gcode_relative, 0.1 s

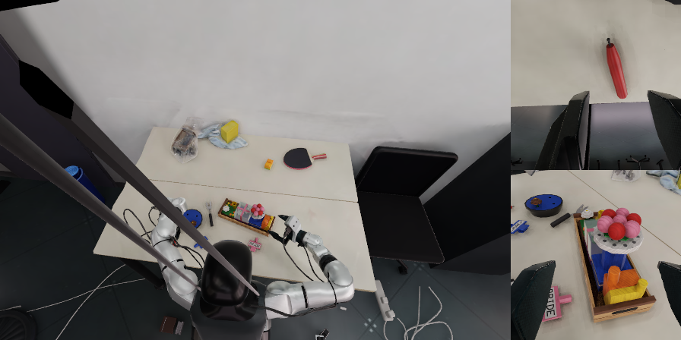R 295 -130 145, 49 83 -26, 86 -51 0, 75. L 234 299 57, -34 3 -94, -8 -100 0, 44. Camera -119 -57 1012, 62 3 -79, 8 -100 3

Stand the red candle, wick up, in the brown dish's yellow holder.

T1 G91 G1 X0.0 Y0.0 Z0.0 A0.0 B0.0 C0.0 S75.8
T2 G91 G1 X-1.4 Y0.2 Z-9.3 A0.3 B-0.1 C-0.1 S43.7
